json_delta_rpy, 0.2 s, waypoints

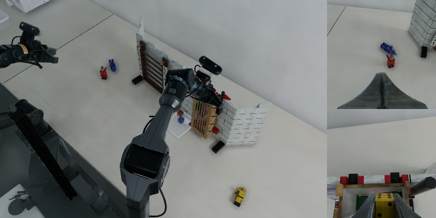R 446 -164 257, 63 -3 -77, -6 -100 0, 19. L 185 352 289, 78 23 -58, 28 -96 -1, 0. Camera -108 -512 1010, 43 43 -79, 70 -71 -1

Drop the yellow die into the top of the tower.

{"right": {"position": {"x": 3.6, "y": 1.2, "z": 0.9}, "rotation": {"roll": -0.2, "pitch": -0.5, "yaw": 0.7}, "grip": 0.00}, "left": {"position": {"x": -0.2, "y": 0.0, "z": 0.4}, "rotation": {"roll": 0.0, "pitch": -0.1, "yaw": -0.1}}}
